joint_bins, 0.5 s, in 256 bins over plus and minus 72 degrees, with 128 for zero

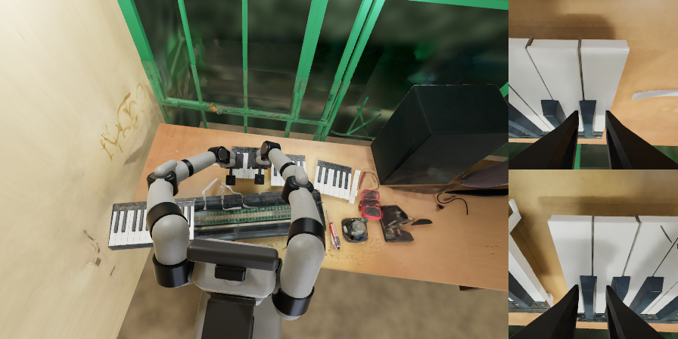R joints -54 -4 -66 -33 -83 -41 -30, 541 -21 41, 25 2 -97, -7 100 0, 25. L joints -51 22 -71 -65 -74 -25 -40, 536 104 41, 38 3 -93, -8 100 0, 25. Camera -112 -42 1230, 47 3 -88, 11 -99 2

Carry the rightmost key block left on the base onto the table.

121 138 118 111 147 130 119 79 124 134 126 119 134 128 123 78
